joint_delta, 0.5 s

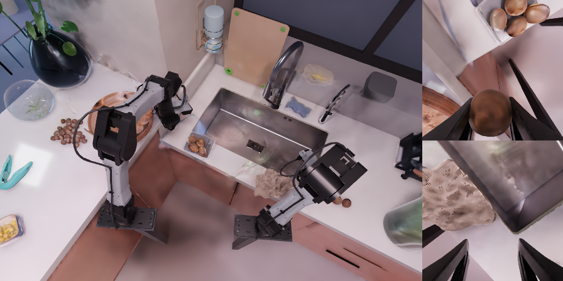R joints -48 107 51 -32 -14 -76, 226 -440 118, 21 14 -97, 47 -88 -3, 54. L joints -17 116 93 -67 0 37, 369 139 226, 0 0 -100, -81 -59 0, 37. Camera -141 -50 1094, 46 1 -89, 7 -100 2

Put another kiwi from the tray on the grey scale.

R396592642402517381501 L457548453603496551498
